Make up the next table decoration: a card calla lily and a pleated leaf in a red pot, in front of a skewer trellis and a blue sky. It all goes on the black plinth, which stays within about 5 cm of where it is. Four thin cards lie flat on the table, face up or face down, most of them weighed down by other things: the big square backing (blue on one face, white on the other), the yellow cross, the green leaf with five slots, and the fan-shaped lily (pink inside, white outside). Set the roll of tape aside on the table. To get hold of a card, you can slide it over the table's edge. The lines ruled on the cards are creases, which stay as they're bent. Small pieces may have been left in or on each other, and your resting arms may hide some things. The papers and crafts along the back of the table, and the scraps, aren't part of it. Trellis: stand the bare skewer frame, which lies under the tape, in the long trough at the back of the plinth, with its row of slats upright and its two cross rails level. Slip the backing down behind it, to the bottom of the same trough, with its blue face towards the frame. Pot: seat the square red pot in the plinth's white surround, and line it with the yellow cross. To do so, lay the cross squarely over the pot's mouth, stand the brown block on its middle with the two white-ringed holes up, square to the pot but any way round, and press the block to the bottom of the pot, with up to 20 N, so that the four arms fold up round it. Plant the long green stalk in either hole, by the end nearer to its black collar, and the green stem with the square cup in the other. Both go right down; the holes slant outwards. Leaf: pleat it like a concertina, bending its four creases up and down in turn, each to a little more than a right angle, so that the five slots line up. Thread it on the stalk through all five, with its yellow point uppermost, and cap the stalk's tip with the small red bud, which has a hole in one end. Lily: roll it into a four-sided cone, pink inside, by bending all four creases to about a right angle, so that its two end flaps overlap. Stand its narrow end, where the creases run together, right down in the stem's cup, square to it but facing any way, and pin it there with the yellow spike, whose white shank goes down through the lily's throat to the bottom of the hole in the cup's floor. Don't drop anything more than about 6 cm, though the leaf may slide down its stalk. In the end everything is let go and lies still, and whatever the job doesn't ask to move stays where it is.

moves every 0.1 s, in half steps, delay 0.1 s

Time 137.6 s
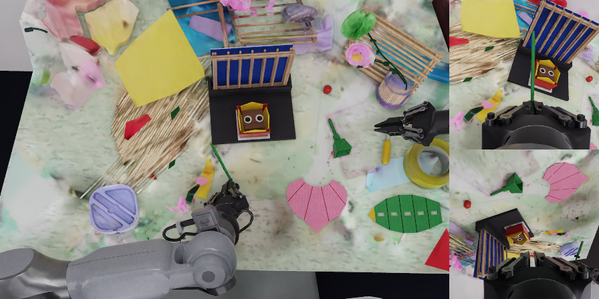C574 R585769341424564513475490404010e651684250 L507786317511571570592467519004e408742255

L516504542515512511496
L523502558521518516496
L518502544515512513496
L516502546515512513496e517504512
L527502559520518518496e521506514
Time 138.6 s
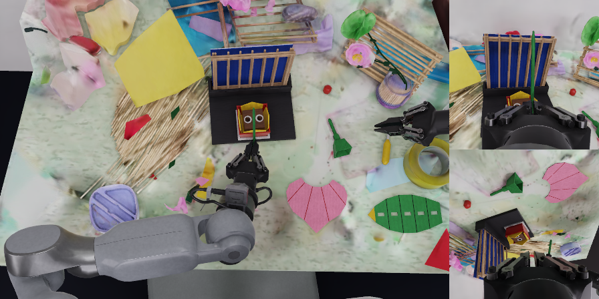C574 R585769341424564513475490404010e651684250 L520787342519550585598490484005e417741265

L525502559521518516496e519500514
L514504545515510511496
L512506547515510513496
L527502557520518518496
L514502547515512513496
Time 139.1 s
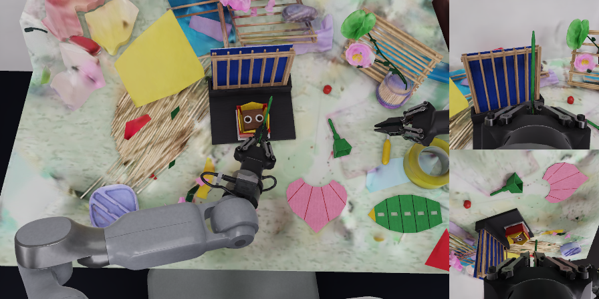C574 R585769341424564513475490404010e651684250 L527788352525540588596503471005e421741268

L508502541513508511496
L516498542515510511496
L514500541513510511496
L507500535511508509496e509500507
L502498522505504507496e504504500
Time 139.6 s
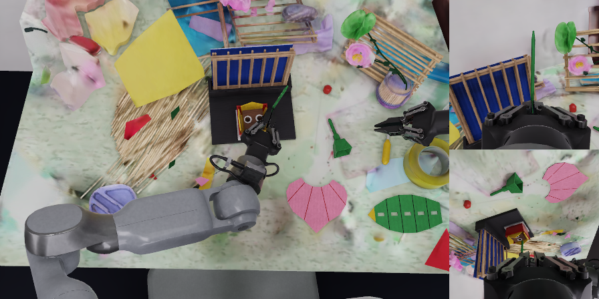C574 R585769341424564513475490404010e651684250 L532788362531532590591516463005e425738273

L497508514502500502496
L497510510504502500496
L495516508
L495516508502500504496
L497512508
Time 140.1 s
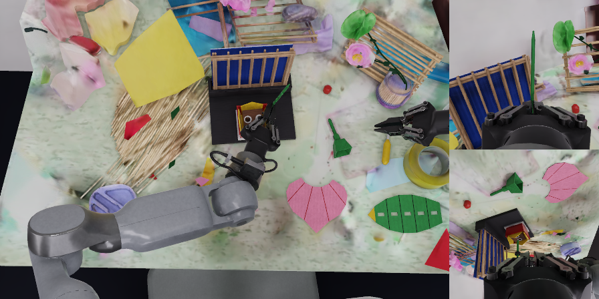C574 R585769341424564513475490404010e651684250 L532791365532530590590519461005e426739273

L497510506
L495510506502502502496
L498510504
L496504504
L498500504
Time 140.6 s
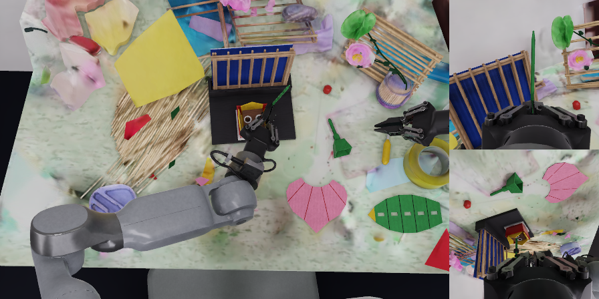C574 R585769341424564513475490404010e651684250 L532793366533529590589521460005e427740273

hold
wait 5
L494504499
L492512499
L490516499
L490518499
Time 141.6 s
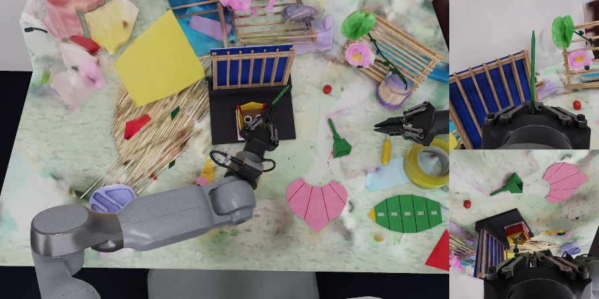C574 R585769341424564513475490404010e651684250 L531794366533529590589521460005e427740273

L492516499
L492516499
L492520499
L492524499
L494518497
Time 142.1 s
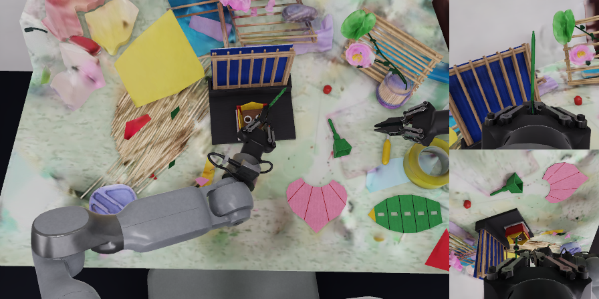C574 R585769341424564513475490404010e651684250 L530798366533529590589521460005e427741272

L496516498
L496514498
L496516498
L496514498
L498510498e499512490
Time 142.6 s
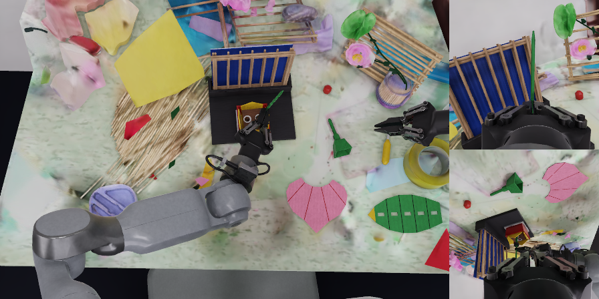C574 R585769341424564513475490404010e651684250 L529801366533529590589521461005e427742271

L498512498e499512488
L496512500
L494510501
L498504502
L498504502
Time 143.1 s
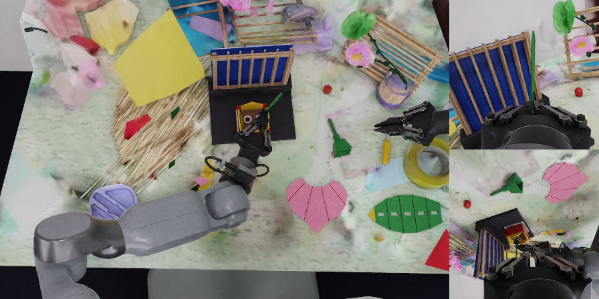C574 R585769341424564513475490404010e651684250 L529803365533529590589521460005e427743270

L498504500
L498504500
L498504500
L498504500
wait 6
L498502500500502500518
L498502500500502500518
L496500500500500500514
L504494500
L504494500
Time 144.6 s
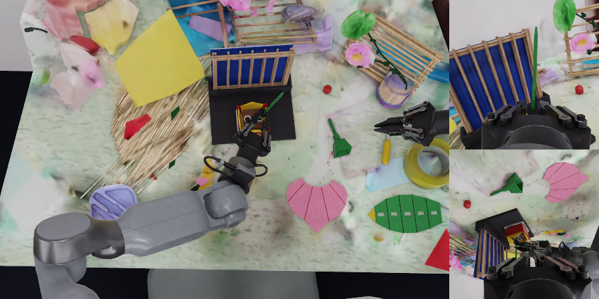C574 R585769341424564513475490404010e651684250 L528804365533529590589521460021e426743270

L502494500
L502494500
L495490486
L488488473
L489490469
L493496471
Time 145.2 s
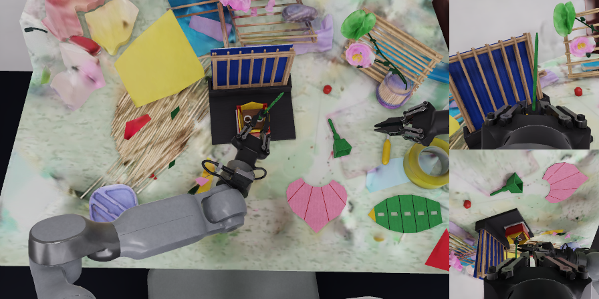C574 R585769341424564513475490404010e651684250 L527802362533529590589521460021e425743269

L494496475
L494498479
L496498484
L495500487
L495500487
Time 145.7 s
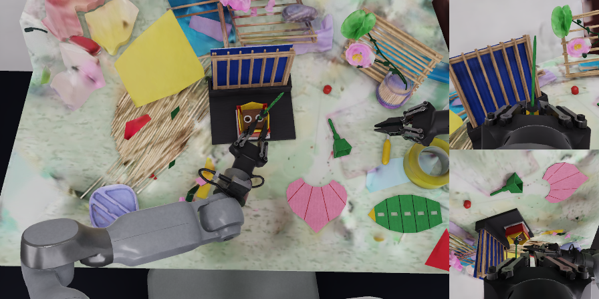C574 R585769341424564513475490404010e651684250 L526800358534529590589521460021e421743267

L495500487e491508487
L495500486e491508485
L497500492
hold
hold
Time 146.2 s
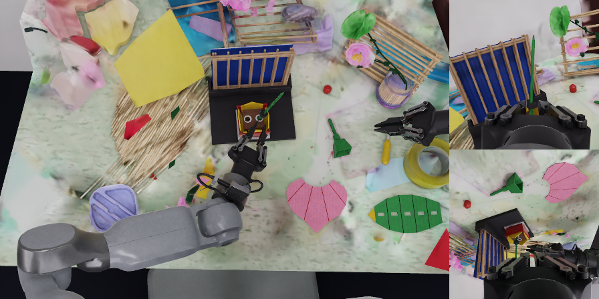C574 R585769341424564513475490404010e651684250 L525800355534529590589521460021e420743265

hold
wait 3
R498522498506508501540 L471496489
R496544498512518501540 L444494481498502498500
R495558486512522505538 L432496476
R496556484510522505519 L438494474500504498500
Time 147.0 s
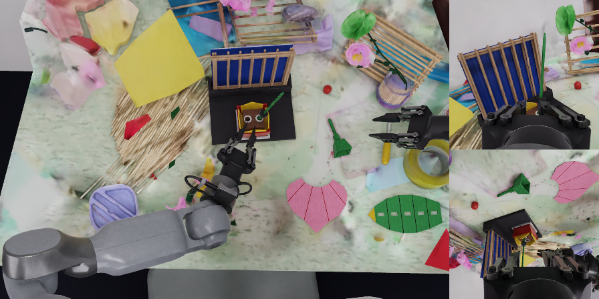C574 R584774342426563523467496406044e653686246 L517800353534530589589520460021e413741261

R497556486508522505507 L440492474e442482450
R495554487508522505500 L436494476498502498500e445484447
R495556486504524504500 L436494474
R495554486504524504500 L436490476498502496500
R495550486504524504500 L438492476
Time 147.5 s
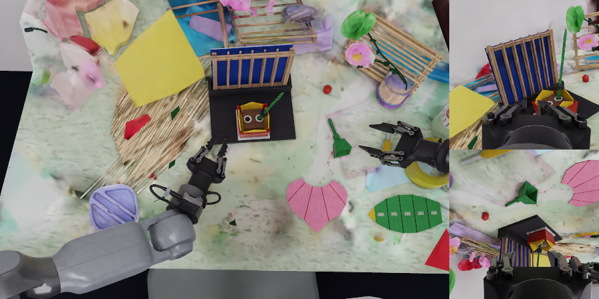C574 R583788342431557546446503416057e654689239 L499798346537529588589518457021e398734249

R496550484502524504500 L436494476500504498500
R493550485500524504500 L436494472e457470444
R493550485498524502500 L434496476498502498500e461472442
R491548485498522502500 L436494476
R491544485498524502500 L434492478500502498500
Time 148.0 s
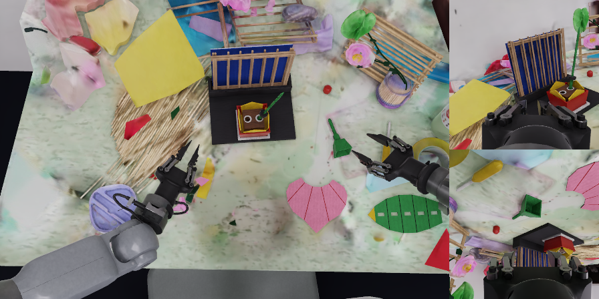C574 R583798341443554562428503430057e654689241 L482797340539529587588516455021e387726236

R491546485496524502500 L434496476498502498500
R487544485496522502500 L434496476498502498500
R489544485494522499500 L434498474498502498500
R489542485494522499500 L434500474498502498500
R487540487494522499500 L434500474e483468450
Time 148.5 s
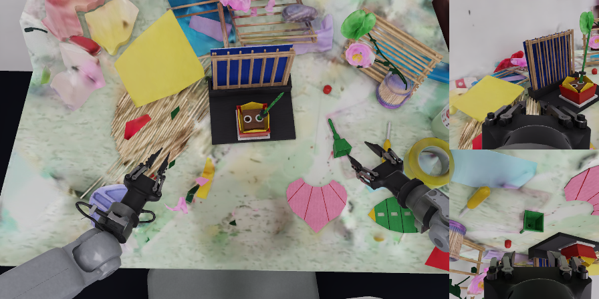C574 R583807340457555572415502447057e651690250 L467795335541529586587515453021e381716227

R487542487492520497500 L430500475498502498500e485468450
R485536487492518497500 L436496480
R487522491496512500500 L455498490
R489518491496510500500e495518512 L469500489498502498500
R496518496496512500500e495520506 L469498489
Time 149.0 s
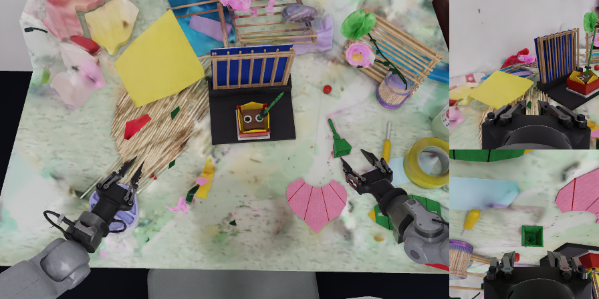C574 R582815339471559576407502463057e647693261 L453794329544529585586512451021e377709217

R495518493496510500500 L461500492
R495516493496508500500 L472498493
R494512495498506500500 L479500492
R494508497498506500500 L482500494
R496508496e501512494 L484502495
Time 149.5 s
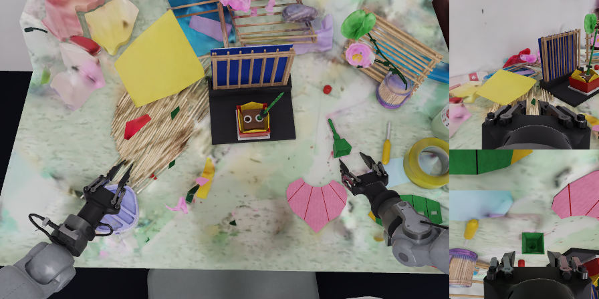C574 R582818338477560576405502470057e646695263 L446793328544529585586512451021e376705215

R494506497500504500500e503514490 L486502495
R502506496 L486502495
R501508494498504500500 L488502495
R500506498 L488502495
R496504498 L492502497
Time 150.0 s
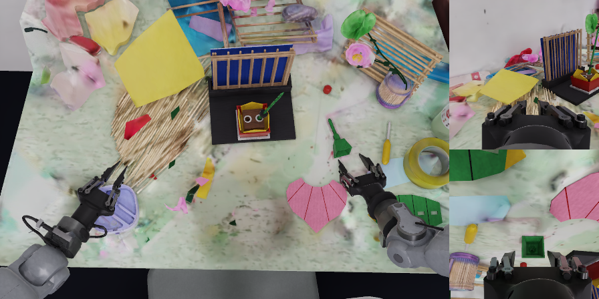C574 R581819338480561577404502473057e646698263 L443793327544529585586512451021e376704214

L496504498
hold
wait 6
R497508512498500500500
R492514521496498500500
R488514523
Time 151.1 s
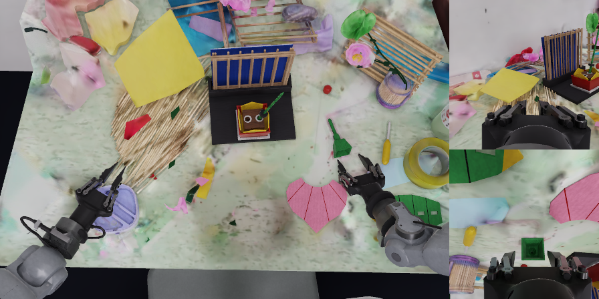C574 R581821339480562576404502473057e645699264 L443794326544529585586512451021e376704213

R490510519498496502500
R493508509e500510496
R497506510e501512494
R499508508
R499510508
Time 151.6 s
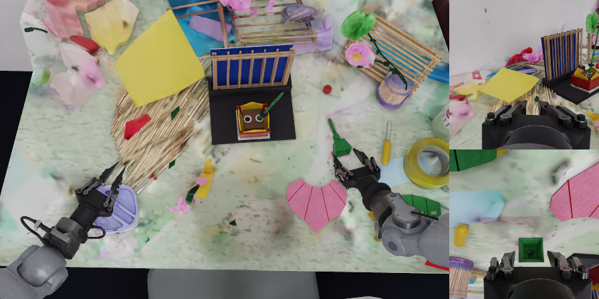C574 R579823343478563575404501472057e644700266 L443794326544529585586512451021e376704213

R495510508
R495510508
R495508508
R496504504500500500472
R496500502500500500472e503508492
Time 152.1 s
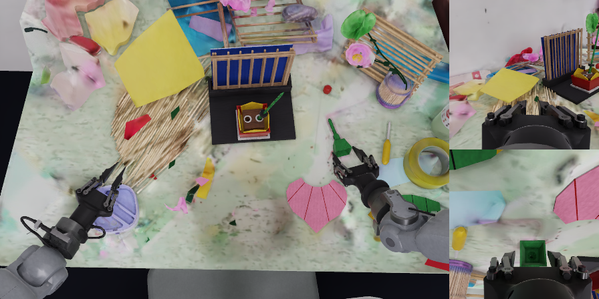C574 R579825345479563575404501472053e643702267 L443794326544529585586512451021e376704213

R498500500500500500479e505506490
R502500496500500500487
R504502496500500500487
R502500498500500500487
hold
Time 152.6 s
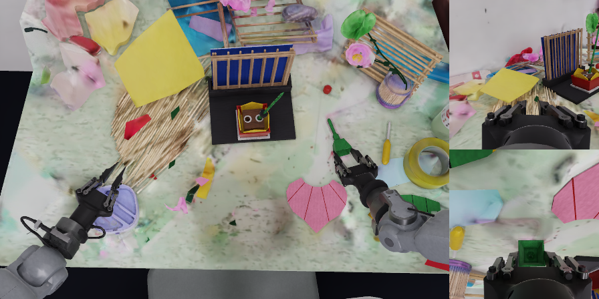C574 R578825345478563575404501472042e643702266 L443794326544529585586512451021e376704213

hold
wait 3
R496458498498502500490
R494414497498504502490
R480398504493516507490
R472412503487528511490
